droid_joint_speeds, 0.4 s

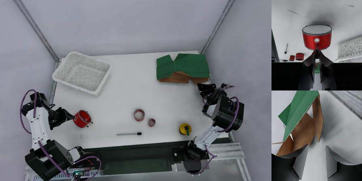R joints -32 108 33 59 -22 45, 410 -463 57, 95 -15 -26, -30 -60 -74, 45. L joints 30 74 62 -76 8 -89, 209 357 136, 7 -12 -99, 88 47 1, 12. Camera -85 13 959, 48 -3 -88, -6 -100 0

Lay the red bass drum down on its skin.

[0.00, 0.00, 0.00, 0.00, 0.00, 0.00, 0.51, 0.25, 0.03, -0.10, 0.11, -0.09, 0.25, 0.91]
